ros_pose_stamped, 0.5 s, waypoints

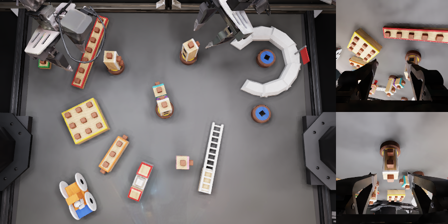R 285 -93 108, -27 43 -86, -87 -49 2, 50. L 225 228 114, -38 -26 -89, 89 -36 -28, 55. Camera 3 0 712, 14 0 -99, 0 -100 0
right_pose: {position: {x: 0.2853, y: -0.0931, z: 0.1075}, orientation: {x: -0.832, y: 0.489, z: 0.233, w: 0.122}}
right_gripper: {position: 0.0500}
left_pose: {position: {x: 0.2246, y: 0.2276, z: 0.1144}, orientation: {x: -0.789, y: -0.567, z: 0.237, w: 0.006}}
left_gripper: {position: 0.0549}

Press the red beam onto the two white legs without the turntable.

right_pose: {position: {x: 0.2855, y: -0.0929, z: 0.1096}, orientation: {x: -0.832, y: 0.489, z: 0.232, w: 0.125}}
right_gripper: {position: 0.0507}
left_pose: {position: {x: 0.2994, y: 0.2183, z: 0.0770}, orientation: {x: -0.809, y: -0.588, z: -0.002, w: 0.002}}
left_gripper: {position: 0.0561}
